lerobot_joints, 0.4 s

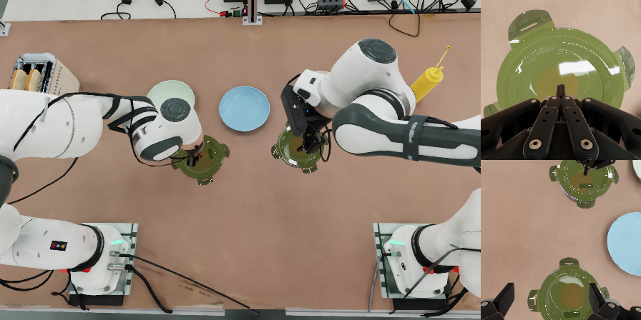R joints 69 -14 -19 -139 12 136 -62, 296 -115 270, -7 29 -95, 97 23 0, 88. L joints -6 8 -39 -147 13 153 -137, 308 196 82, 2 1 -100, 98 -17 2, 0. Camera -31 20 1041, 32 3 -95, 0 -100 -3
{"right_j1.pos": 69.1, "right_j2.pos": -13.9, "right_j3.pos": -19.3, "right_j4.pos": -138.7, "right_j5.pos": 12.4, "right_j6.pos": 135.5, "right_j7.pos": -62.2, "right_grip.pos": 99, "left_j1.pos": -5.7, "left_j2.pos": 7.5, "left_j3.pos": -39.3, "left_j4.pos": -147.1, "left_j5.pos": 13.1, "left_j6.pos": 152.7, "left_j7.pos": -137.0, "left_grip.pos": 0}

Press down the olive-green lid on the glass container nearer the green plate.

{"right_j1.pos": 69.1, "right_j2.pos": -13.9, "right_j3.pos": -19.3, "right_j4.pos": -138.7, "right_j5.pos": 12.4, "right_j6.pos": 135.6, "right_j7.pos": -62.3, "right_grip.pos": 100, "left_j1.pos": -5.4, "left_j2.pos": -11.9, "left_j3.pos": -39.7, "left_j4.pos": -149.2, "left_j5.pos": -9.8, "left_j6.pos": 139.9, "left_j7.pos": -117.2, "left_grip.pos": 49}
